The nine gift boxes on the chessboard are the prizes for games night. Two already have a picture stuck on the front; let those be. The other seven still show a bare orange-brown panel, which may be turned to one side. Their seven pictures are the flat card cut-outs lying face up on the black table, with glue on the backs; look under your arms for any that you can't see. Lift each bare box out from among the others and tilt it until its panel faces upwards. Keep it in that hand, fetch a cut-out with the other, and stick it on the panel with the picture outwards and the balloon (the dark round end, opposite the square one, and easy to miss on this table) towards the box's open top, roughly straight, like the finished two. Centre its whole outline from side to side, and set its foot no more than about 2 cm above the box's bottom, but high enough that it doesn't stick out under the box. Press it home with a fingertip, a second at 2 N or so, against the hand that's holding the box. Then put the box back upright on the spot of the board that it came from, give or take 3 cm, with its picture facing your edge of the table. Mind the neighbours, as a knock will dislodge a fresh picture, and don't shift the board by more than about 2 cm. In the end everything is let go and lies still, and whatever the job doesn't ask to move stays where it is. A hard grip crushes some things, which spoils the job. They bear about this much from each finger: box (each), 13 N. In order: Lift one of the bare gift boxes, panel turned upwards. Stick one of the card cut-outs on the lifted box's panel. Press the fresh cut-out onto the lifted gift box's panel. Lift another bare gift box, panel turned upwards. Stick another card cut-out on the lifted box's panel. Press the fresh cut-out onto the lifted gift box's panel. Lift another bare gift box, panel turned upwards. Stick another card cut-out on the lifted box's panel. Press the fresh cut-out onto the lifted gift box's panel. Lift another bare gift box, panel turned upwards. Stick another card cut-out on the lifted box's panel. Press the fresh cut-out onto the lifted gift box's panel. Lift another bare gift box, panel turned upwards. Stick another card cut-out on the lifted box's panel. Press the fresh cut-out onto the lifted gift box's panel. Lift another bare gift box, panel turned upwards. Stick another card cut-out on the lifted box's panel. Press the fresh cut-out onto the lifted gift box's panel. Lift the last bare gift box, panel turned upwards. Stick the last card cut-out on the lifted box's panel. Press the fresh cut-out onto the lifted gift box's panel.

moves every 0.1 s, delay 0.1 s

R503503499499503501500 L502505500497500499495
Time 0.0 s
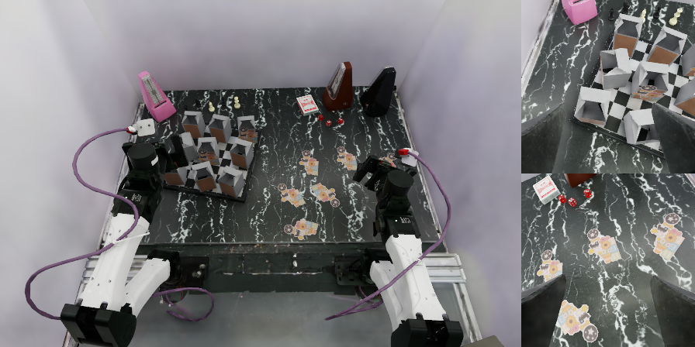C562 R582694362517530594594525475088 L422673370485536592598497518089

R507506498497506502500 L504510501494499498495
R513511496494511503500 L509519501489499497494
R520515494492517504500 L512524501485498496500
R525517492490522505500 L517527501482497494500
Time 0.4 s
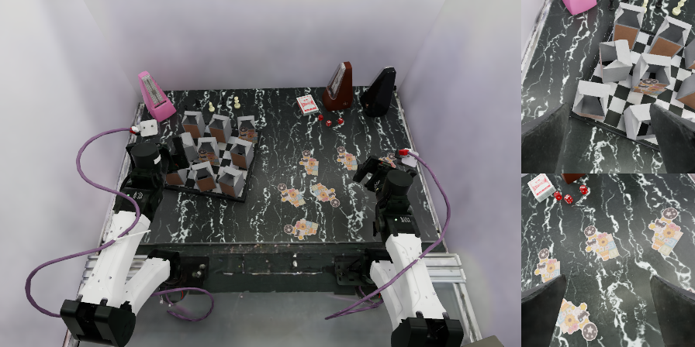C562 R583696362520534592592525471088 L424678370485543589598498517083

R529516491490525506500 L520525501481497493500
R530513491490527507500 L524524503481496491500
R529508493492528507500 L528525505481495490500
R524499496497523505500 L520515503487495492500
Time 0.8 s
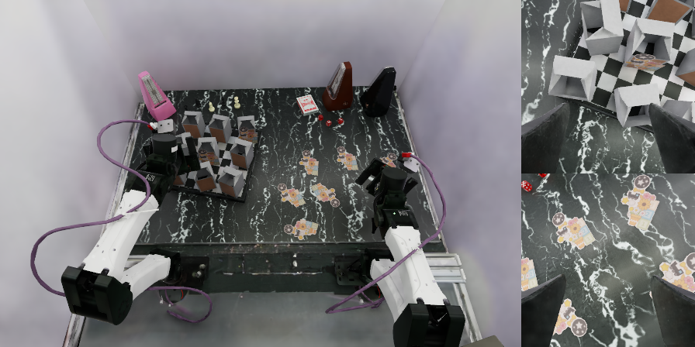C562 R589706359534549580583525450088 L431690371488563576598498518083

R524499496497524505500 L520510505489494492500
R525502494496525506500 L520509507490494492500
R527503494495528506500 L522507510491494492500
R527506493494530506500 L521509509492495493500
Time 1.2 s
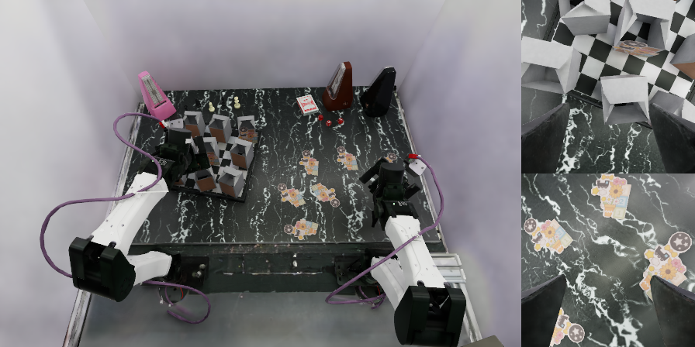C562 R594710357544558568570525433088 L437697373489575566598495522083

R526509491493530506500 L513503504495496494500
R526510489493531506500 L508495503499497495500
R526508489494531506500 L505491503501498496500
R525509489494531505500 L504490504502499497500
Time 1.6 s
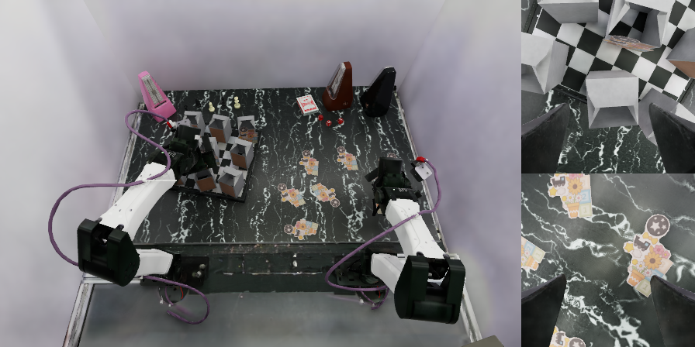C562 R599717354553569548550521416088 L440701373490580560597494525083

R519503492496523503500 L504490504502499498500
R517503493496522502500 L503490504
R517501494497521501500 L503491504
R518502495497521501500 L502495502
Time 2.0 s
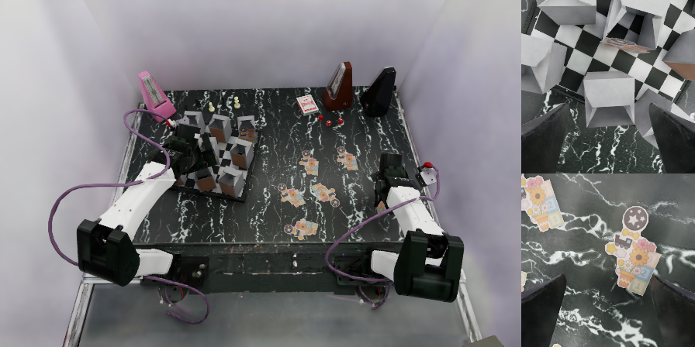C562 R603722352557576532530517406088 L441699374490579561596492526083

R517502495497519501500
R516500496498517500500
R515497499499516499500
R514497500499514498500
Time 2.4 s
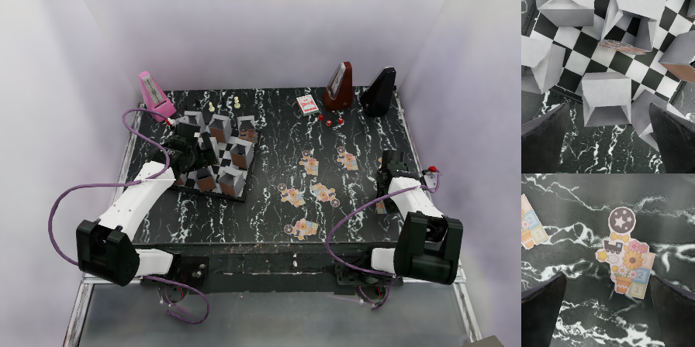C562 R605726351557580521516515402088 L441699374491579561596491526083

R514497499498513498500
R515497498498513498500
R514495497498510497500
R512493497499508496500
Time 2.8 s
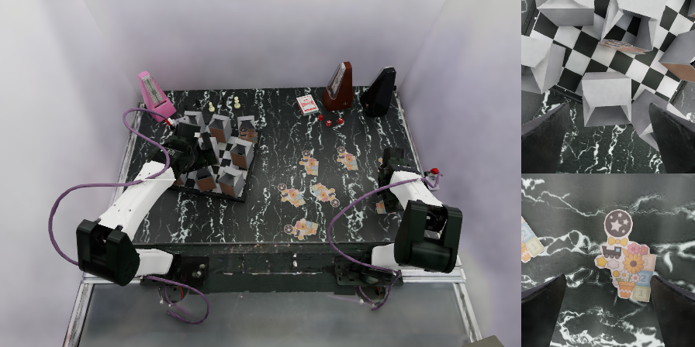C562 R607728351556582514504513401088 L441699374491579561596491526083

R510491497499505496500
R510491498499504495500
R510491498499504495500
R510491498499504495500
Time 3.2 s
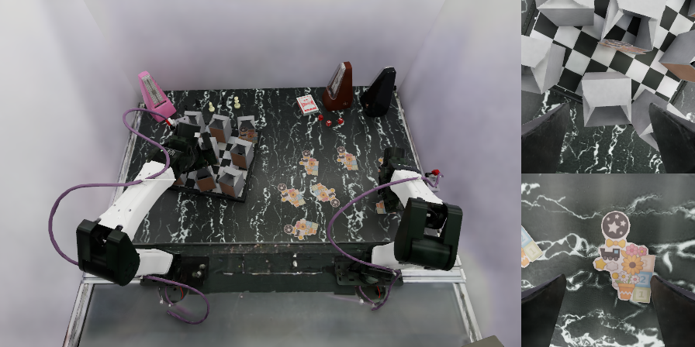C562 R607728351556582512502513401088 L441699374491579561596491526083

R509492499499503496500
R506495498499502497500
R503498498
R500500498
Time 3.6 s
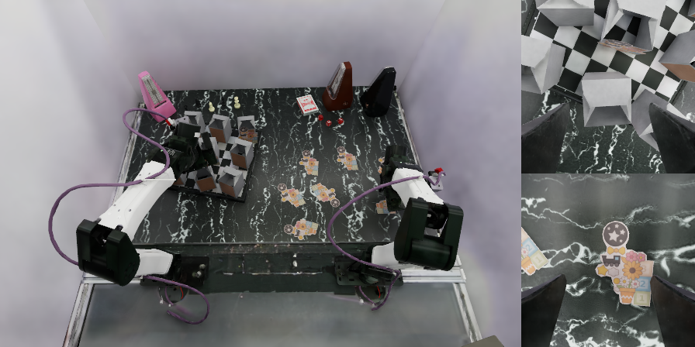C562 R610726351559580510499513401088 L441699374491579561596491526083

hold
hold
hold
hold
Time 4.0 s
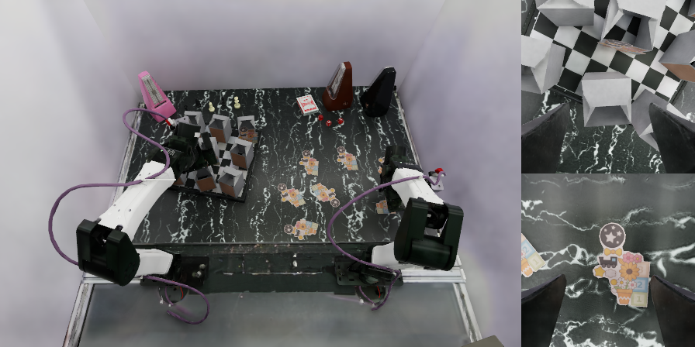C562 R610726350560580509499512401088 L441699374491579561596491526083

R500504500499500501500 L501505502499500500500
R500508499497500501500 L501510503497500501500
R500513497495500502500 L501520504493500502500
R499515496493500502500 L501526504491500503500
R500511497496500501500 L501520503493500502500
R500509498496500501500 L500519500494500502500
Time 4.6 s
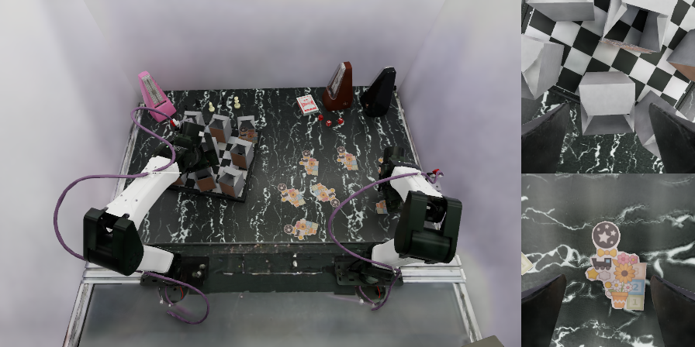C562 R610730349559581504499506400088 L442705375489583555596496526083

R500508498497500501500 L500515500495500502500
R499509497497500501500 L500515500495500502500
R499509497496500501500 L500517499495500502495
R499507497497500501500 L499514499496500501495
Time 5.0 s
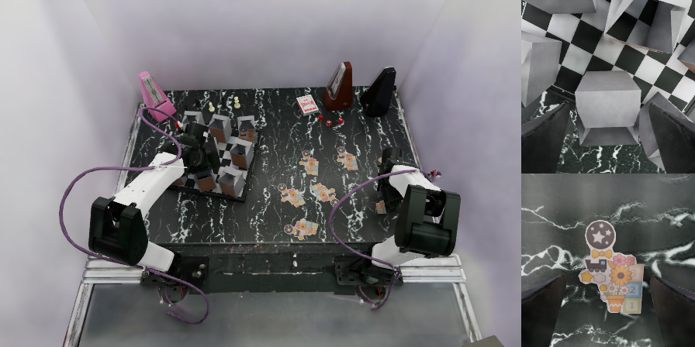C562 R609732348558581501499502400088 L442711375487586549596500526082

R500507498 L499510499497500501493
R499506497498500502500 L499509499
R498507496497500502500 L499509499497500501500
R496508494497499503500 L499508499
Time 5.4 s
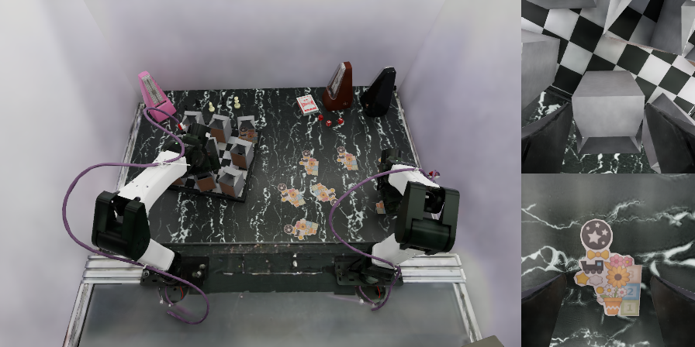C562 R609734347557582499499499400088 L442713375486587547596501526075

R496508494497499503500 L499507499
R496506495498499503500 L499505499
R496506495498499503500 L499503499
R496506495498499503500 L499503499
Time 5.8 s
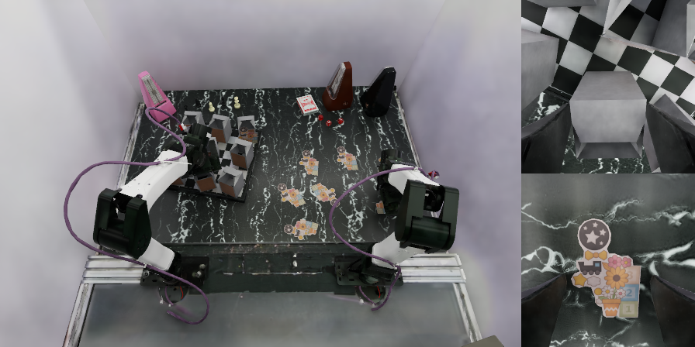C562 R609735347557582498499498400088 L442715375486588545596502526075

R496506495498499503500 L499503498
R496506495498499503500 L499503498
R496506495498499503500 L499503498
R496506495498500503500 L499503498
R496505495498500503500 L499503498
R496505495498500503500 L499503497
R496505496498500502500 L499503497
R496505496 L498503497
R497505496 L499503497
R497505496 L499501498
R497505496
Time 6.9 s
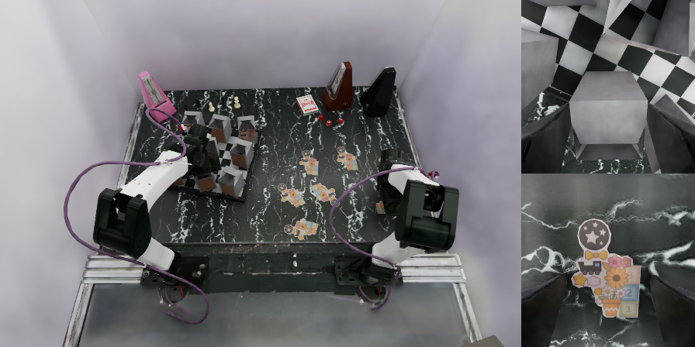C562 R609735347557582498499498400088 L442715375485588545596502526075

R497505496
R496505496498499503500
R496505496499499502500 L500499500499500500495
R496505496 L500499500499500500495
R496505495499500503495 L500500500499500500493
R496505495499500503495 L501500500499500500493
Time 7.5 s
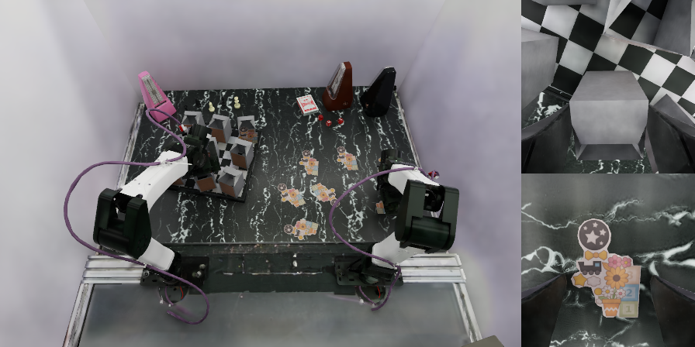C562 R609735347557582498499498400088 L442715375485588545596503526070

R496505495499500502493 L501500500500500500493
R497505495499499502493 L500499500500500500493
R497505494499499502493 L500499500500500500494
R497504494498499502493
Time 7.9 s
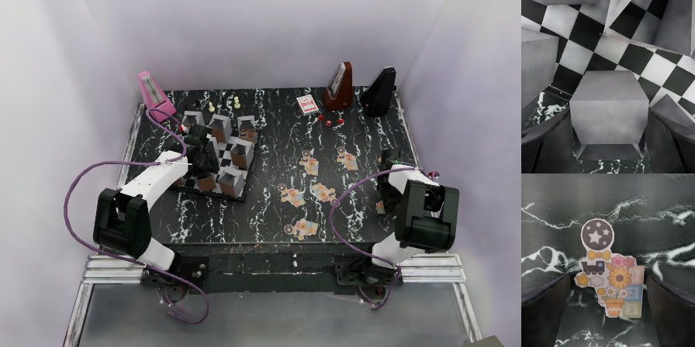C562 R609735348557582499498500400080 L442715375485588545596503526063

R497504493498500502493
R497504494498500502493
R497504494498500502493 L500499501500500500507
R497504494498500501493
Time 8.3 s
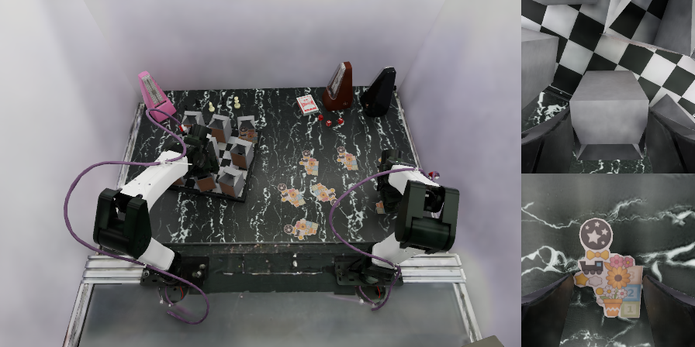C562 R609735347557582499499500400072 L442715375485588545596503526062

R497504495498500501495
R497504495498500501495
R499496499501500500507 L500494498499500500500
R501489503504500498500 L500489497498500500500
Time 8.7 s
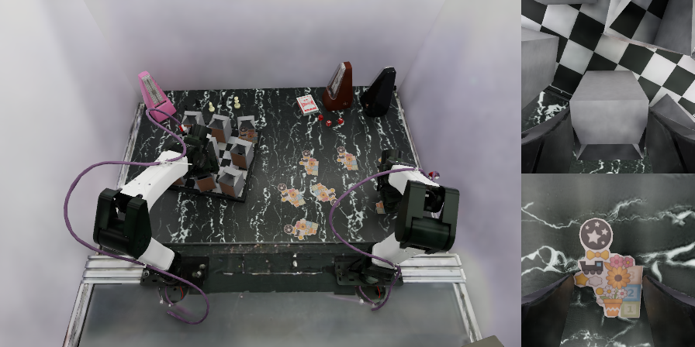C562 R609735347557582499499500400072 L442715374485588544596503526062

R500478507507496498500 L499480489493502500500
R499468510509492498500 L497473482489504499500
R494464510508487498500 L495475468486505499500
R489465508505484498500 L492482456484505498500
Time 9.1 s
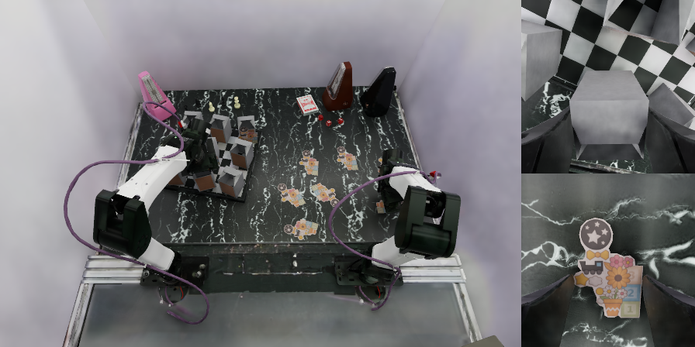C562 R608731348556583504502503400072 L442709373487591540597503524062

R485471503501482498500 L489487447482505498500
R480474501499480498500 L496485445484504496500
R477473501500479497500 L505483447486504495500
R476473501501479497500 L512484450487504494500
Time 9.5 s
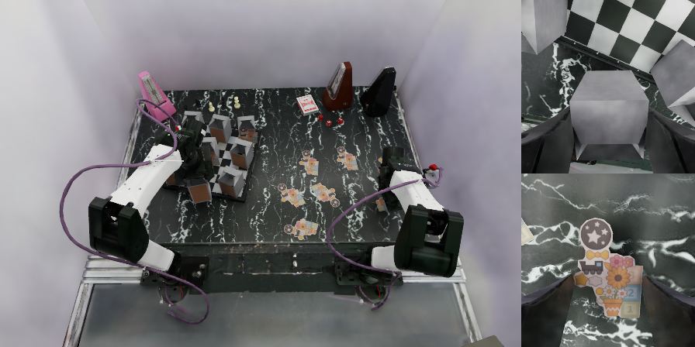C562 R604724348555582513517505402072 L441706360489596525598506520062

R475474500502480497500 L523487456487504492500
R475475498502480497500 L533490460487503491500
R475477497501481498500 L537492465487501490500
R474478496501481498500 L541495470488500490500
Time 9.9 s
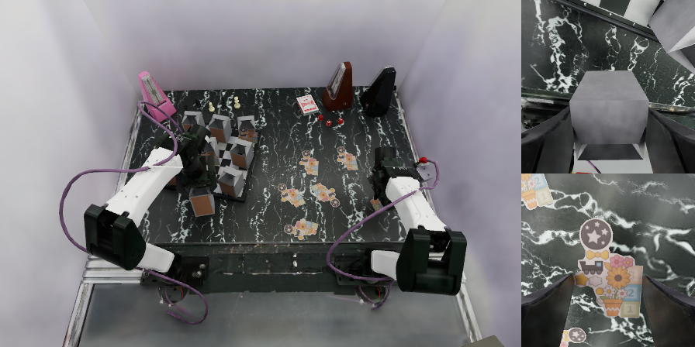C562 R597718348553581525536506407072 L447703348495599513599503513062

R474478496502481498500 L543498474487499490500
R474477497503481498500 L545500478487499490500
R474476497504481498500 L548500480486498490500
R474476497503481498500 L548499481486498490500
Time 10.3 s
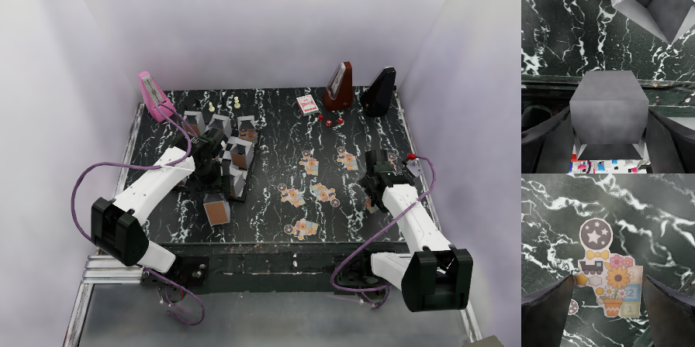C562 R588714347548581535552505415072 L460703341504600502599496510062

R474476497503481498500 L548499481486498490500
R474475498504481498500 L548499480485498491500
R473472499506481499500 L548498479484497491500
R473469501507481499500 L548497480483497491500
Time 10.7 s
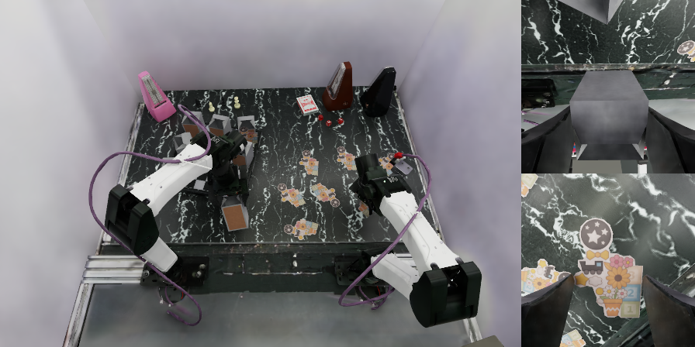C562 R580711344541581542568504426072 L474704337511599490599490509062

R472467501508481500500 L548496479481497491500
R471466501508481500500 L548496479480497492500
R473469500508482501500 L545495480481497493500
R469467499508480501500 L545496479478496493500
